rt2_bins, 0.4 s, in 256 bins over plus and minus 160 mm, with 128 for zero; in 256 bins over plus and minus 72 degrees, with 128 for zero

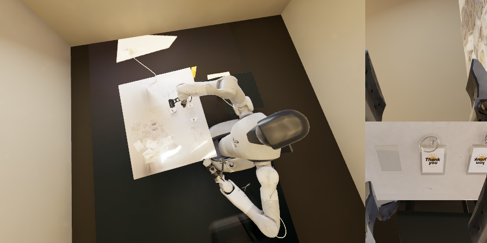R 420 -413 146, -1 0 -100, 6 -100 0, 76. L 344 92 179, 47 -88 0, 0 0 -100, 69. Camera 505 16 1307, -4 -22 -97, -98 18 0

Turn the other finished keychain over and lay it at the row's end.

0 137 141 159 128 128 128 102 128 128 128 128 128 128 114
